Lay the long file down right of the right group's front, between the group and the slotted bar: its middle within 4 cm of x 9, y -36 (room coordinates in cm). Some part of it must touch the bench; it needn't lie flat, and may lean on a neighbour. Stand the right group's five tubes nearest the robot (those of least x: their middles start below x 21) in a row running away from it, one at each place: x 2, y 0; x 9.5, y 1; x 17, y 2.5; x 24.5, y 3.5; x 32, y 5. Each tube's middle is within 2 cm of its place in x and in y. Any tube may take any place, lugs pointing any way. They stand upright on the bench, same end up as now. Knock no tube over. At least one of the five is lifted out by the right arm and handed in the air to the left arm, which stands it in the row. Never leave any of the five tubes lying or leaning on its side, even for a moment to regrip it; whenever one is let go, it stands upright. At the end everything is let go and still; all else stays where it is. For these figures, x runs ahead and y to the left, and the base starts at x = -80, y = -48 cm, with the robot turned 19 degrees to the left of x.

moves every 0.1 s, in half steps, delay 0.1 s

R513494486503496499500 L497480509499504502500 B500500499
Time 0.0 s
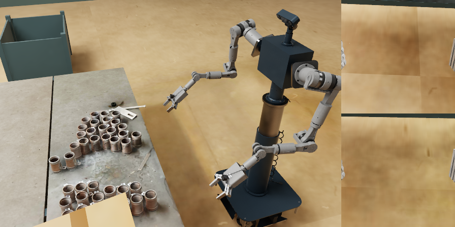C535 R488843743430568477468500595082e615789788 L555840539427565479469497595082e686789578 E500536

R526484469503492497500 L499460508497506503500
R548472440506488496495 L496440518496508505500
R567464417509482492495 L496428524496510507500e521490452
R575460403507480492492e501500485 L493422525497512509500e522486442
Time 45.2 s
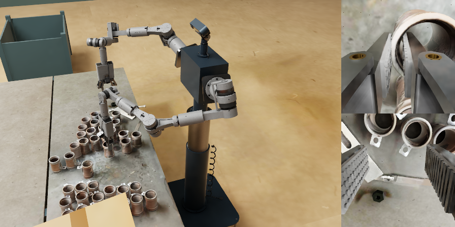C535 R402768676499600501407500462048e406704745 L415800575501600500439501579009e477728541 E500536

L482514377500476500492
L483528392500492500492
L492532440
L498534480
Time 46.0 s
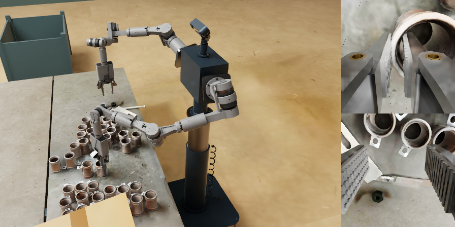C535 R402768676499600501408500462048e406704745 L411806552500600499429501571009e480730530 E500536

L500498500500500500520
L500498500500500500520
L500476500500500500518
L500454500500500500506
L505438515502504501500
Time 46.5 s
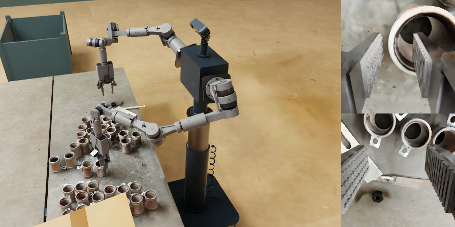C535 R402768676499600501408500462048e406704745 L412802554500600500430500572026e479729530 E500536

L514430526502508501500
L533456563500522500500
L549488596499534502500
L562504613502538501500
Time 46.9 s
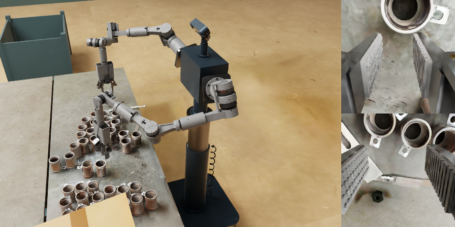C535 R402768676499600501408500462048e406704745 L418792565499600500441499581026e479727530 E500536

L566508613500538500500
L565506615500538500500e503534552
L563506614500538500500e501528558
L548506587503528499500
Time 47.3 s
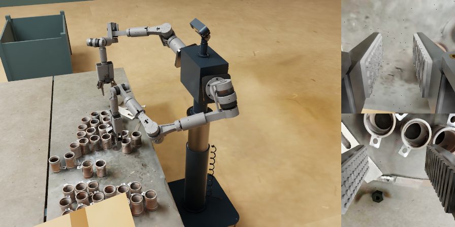C535 R402768676499600501408500462048e406704745 L431793589499600500465500594026e479732538 E500536

L533504556500520500500
L516500527500510500500
L504500506
hold
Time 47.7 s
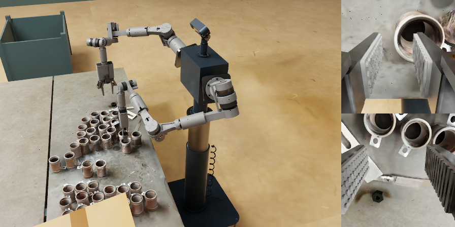C535 R402768676499600501408500462048e406704745 L436794596500600501474499596026e479734543 E500536

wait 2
L500510500
L502522501
L502528501
L501530503
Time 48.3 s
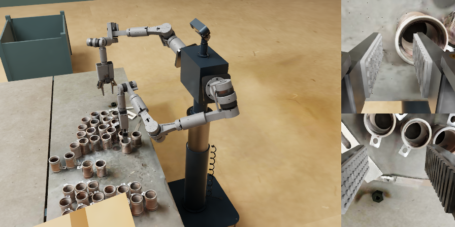C535 R402768676499600501408500462048e406704745 L436797596500600500474499597026e480736543 E500536

L502532501
L502532501e503502492
L502530501e501498492
L501526498
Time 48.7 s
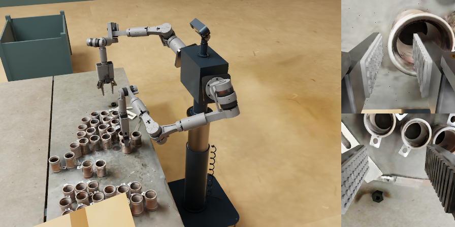C535 R402768676499600501408500462048e406704745 L437804598500600501475499597026e481738543 E500536

L501516498
L503506499
hold
hold
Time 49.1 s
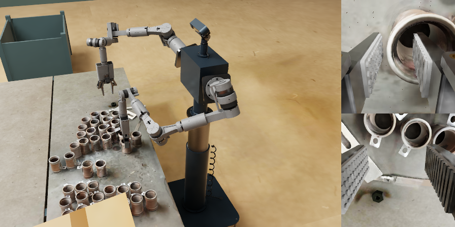C535 R402768676499600501408500462048e406704745 L437806598500600501475499597026e481738542 E500536

hold
L500500500500500500473
L500500500500500500473
L500500500500500500483
L500500500500500500491
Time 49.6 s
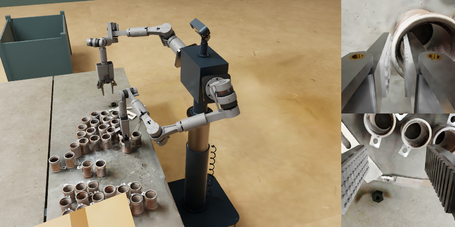C535 R402768676499600501408500462048e406704745 L437806598500600500474500597009e481738542 E500536

L500498500500500500491
L500500500500500500491
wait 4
L500484500
L499468497
L494464476498498499491
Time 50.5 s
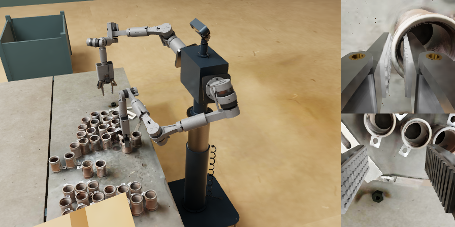C535 R402768676499600501408500462048e406704745 L438804597501600500475500597009e481737541 E500536

L489466458500496500491
L489480435499472502491
L491494418499450502491
L491500406500440500491
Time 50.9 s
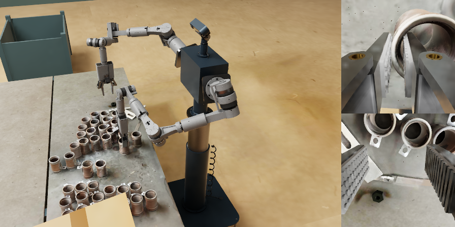C535 R402768676499600501407500462048e406704745 L435799585500600500456500590009e482736534 E500536

L491500401500434500491
L488500413502448501491
L490502426502462501491
L487516428500480500491
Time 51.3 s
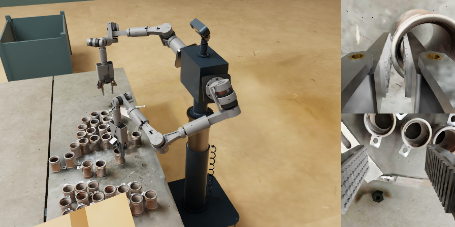C535 R402768676499600501407500462048e406704745 L433800566500600500425500566009e486738523 E500536

L486530427
L493532455
L499530485
L501518498
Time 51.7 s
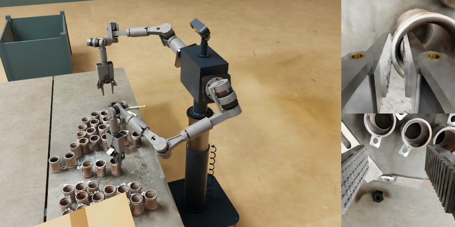C535 R402768676499600501408500462048e406704745 L431806555500600500422501563009e489740517 E500536

L501506503
hold
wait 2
L500498500500500500519
L500498500500500500519
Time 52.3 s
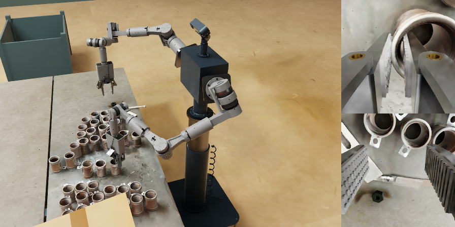C535 R402768676499600501408500462048e406704745 L431806556500600500423500564009e489740517 E500536

L500480500500500500517
L500460500500500500506
L498438512500502500500
L498428525500504500500
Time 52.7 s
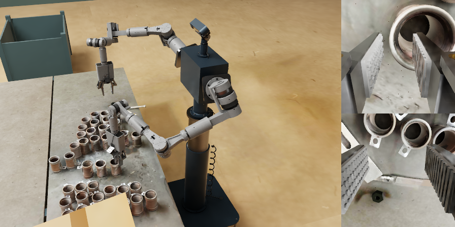C535 R402768676499600501408500462048e406704745 L431799558501600500423501564026e487738519 E500536

L495452562499518502500
L497482597499532502500
L500498619500536500500
L499502623500536500500
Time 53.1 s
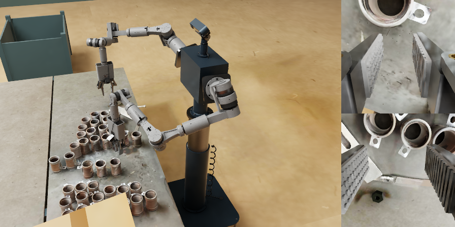C535 R402768676499600501408500462048e406704745 L431793574500600500436500577026e482733529 E500536

L500504625500538500500e478494596
L500502625500538500500e481490600
L500502625500536500500
L499502621500536500500
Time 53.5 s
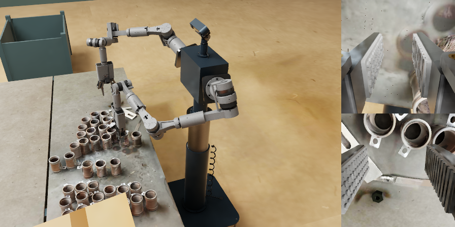C535 R402768676499600501408500462048e406704745 L430794600500600500460500592026e478731548 E500536

L500502589500526500500
L501500558500516500500
L501498526500508500500e495480515
L500498506e494484498
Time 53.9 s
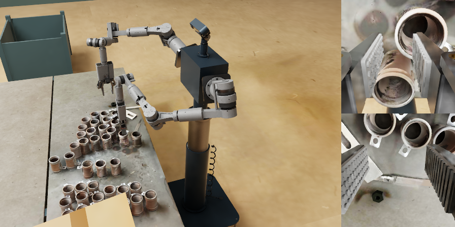C535 R402768676499600501407500462048e406704745 L432795616501600500475500597026e476727560 E500536

L497498497
hold
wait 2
L496512499
L494524498
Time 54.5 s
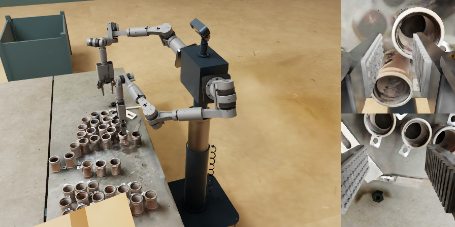C535 R402768676499600501407500462048e406704745 L430796615500600500474500597026e476727560 E500536

L497530497
L499532497
L501532498e499496491
L501530498e497492490
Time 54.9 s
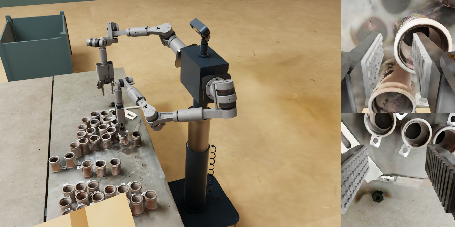C535 R402768676499600501407500462048e406704745 L430802615501600501474499597026e477728560 E500536

L498526495
L499524497
L502514501
hold
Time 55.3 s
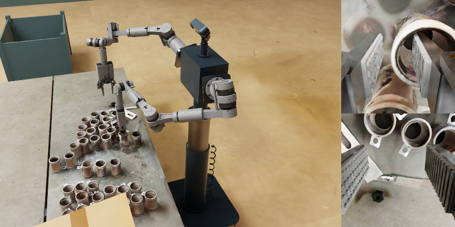C535 R402768676499600501407500462048e406704745 L430806614500600500474500596026e477728559 E500536

hold
hold
L500500500500500500474
L500500500500500500474
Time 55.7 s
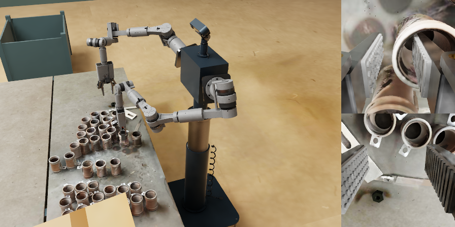C535 R402768676499600501407500462048e406704745 L430806615500600500474500596016e477728559 E500536

L500500500500500500483
L500500500500500500492
L500500500500500500492
L500500500500500500492
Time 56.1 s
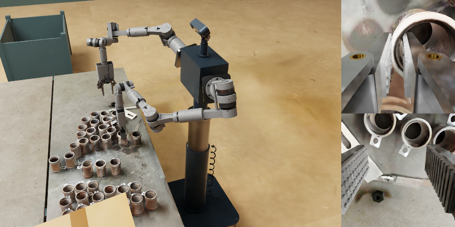C535 R402768676499600501407500462048e406704745 L429806615499600501474499597009e477728559 E500536

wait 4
L501482498
L501466498
L504466472500496500492
L506468447500492500492
L521482410500470500492e504504399
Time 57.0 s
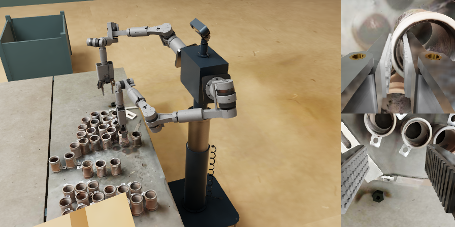C535 R402768676499600501407500462048e406704745 L432799607500600500468500595009e477728548 E500536

L536494387499448502492e517520374
L545502372500442500492
L553502374502440501492
L553502381500442500492
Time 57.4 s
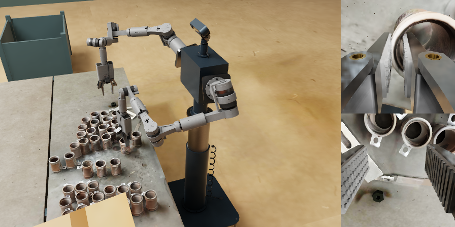C535 R402768676499600501407500462048e406704745 L441800585500600500434500576009e482732529 E500536

L553502387500446500492
L542514400500470500492e560540421
L531528413e559538434
L519536452
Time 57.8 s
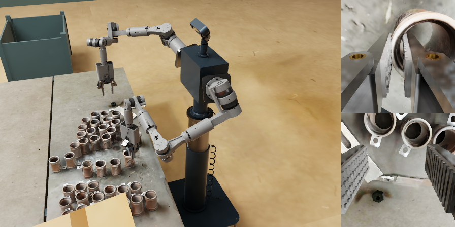C535 R402768676499600501407500462048e406704745 L450803563500600500419501558009e492739512 E500536

L508536484
L501518498
L503504499
hold
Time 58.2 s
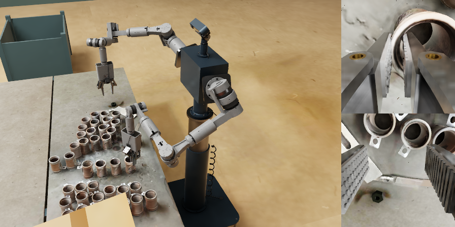C535 R402768676499600501408500462048e406704745 L450806560500600500418500557009e496742508 E500536

hold
L499500502500500500520
L499498502500500500520
L500474500500500500518
L500452500500500500506
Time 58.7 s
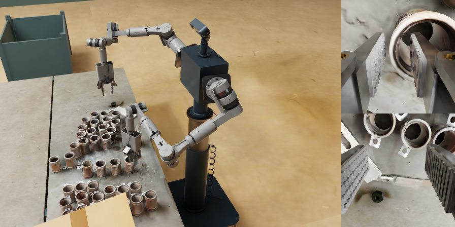C535 R402768676499600501408500462048e406704745 L451803561501600500418501558026e494740508 E500536

L497436520502502501500
L499430538
L498458582499508502500
L501490621499514502500
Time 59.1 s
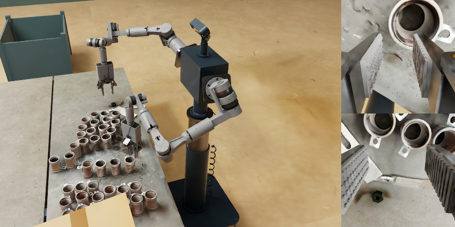C535 R401768676499600501408500462048e406704745 L450793568500600500419500559026e489737515 E500536

L506504638500514500500e460514611
L506504638500514500500e467512616
L508504639502514501500
L507504636500512500500
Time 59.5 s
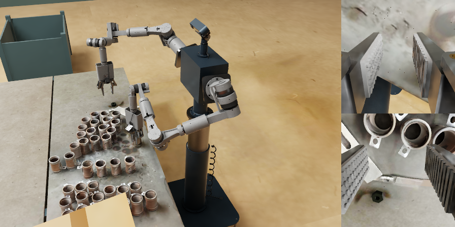C535 R402768676499600501408500462048e406704745 L452794597500600500426500567026e482737536 E500536

L504502601500510500500
L502500571500508500500
L503500533
L501498509e495488502
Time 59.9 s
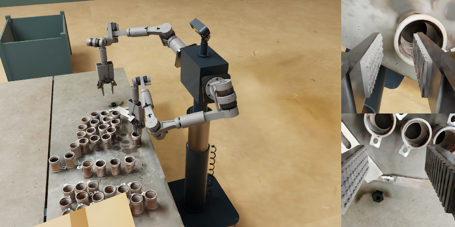C535 R402768676499600501407500462048e406704745 L452794613500600500429500570026e479735550 E500536

Le496490494
hold
hold
hold
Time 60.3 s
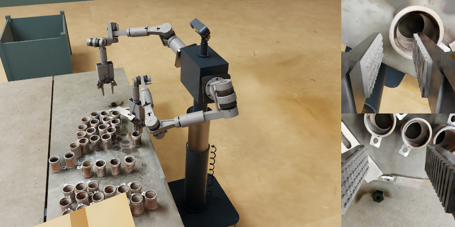C535 R402768676499600501407500462048e406704745 L453795615500600501430500571026e479734550 E500536

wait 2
L499512497
L499524496
L499530496
L501530496e501500485
L501530496e499496485
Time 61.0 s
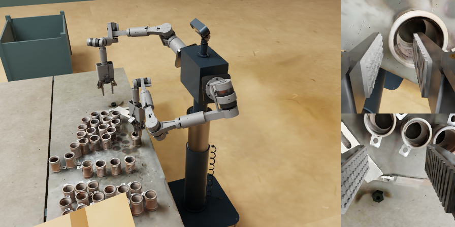C535 R402768676499600501407500462048e406704745 L453801614500600500430500571026e480736549 E500536

L498530493
L501528498
L502526501
L500514500e498494495
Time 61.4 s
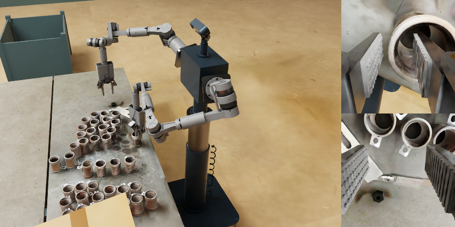C535 R402768676499600501407500462048e406704745 L452805613500600500430500571026e480736548 E500536

L501504498e496490494
hold
hold
hold
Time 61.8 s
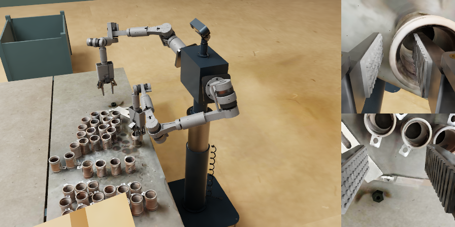C535 R402768676499600501407500462048e406704745 L453807613501600500430500571026e480736547 E500536

L500500500500498500473
L500500500500498500473
L500500500500500500483
L496498494499498502491
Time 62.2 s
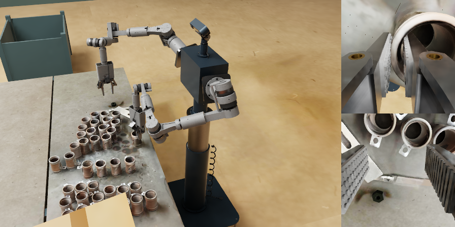C535 R402768676499600501407500462048e406704745 L453807613501600500430500571009e480736547 E500536

L501496498500500500491
L502498501500500500491
hold
hold
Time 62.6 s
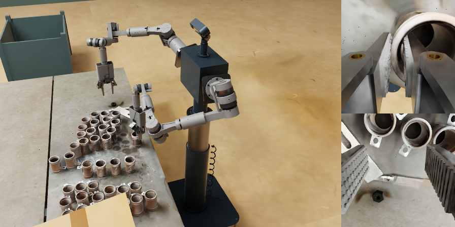C535 R402768676499600501407500462048e406704745 L453806613500600500430500571009e479735547 E500536

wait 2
L498488499
L496476499
L503468480
L513466458
L523480423500496500491e509498420
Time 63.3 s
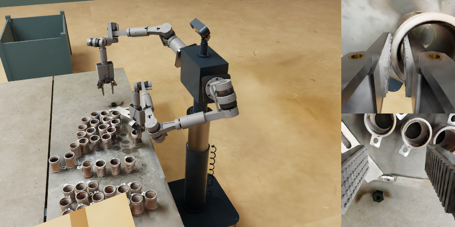C535 R402768676499600501407500462048e406704745 L454800609500600500430500571009e480735541 E500536

L533494399502490501491e525512399
L537502384500486500491
L541504385501488498491
L539504384501488498491
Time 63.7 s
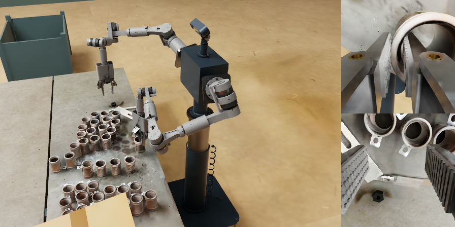C535 R402768676499600501407500462048e406704745 L463799583500600500424500565009e488737519 E500536

L540504381500488500491
L533520399500494500491e568532420
L527534418e566538440
L517536457
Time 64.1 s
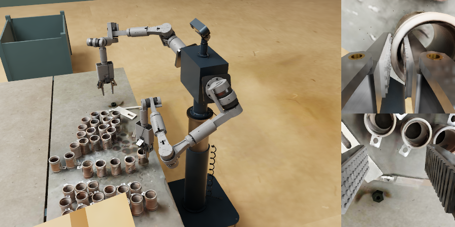C535 R402768676499600501407500462048e406704745 L468803565500600500421500562009e497741505 E500536

L508530488
L501516498
L501504498
L500500500
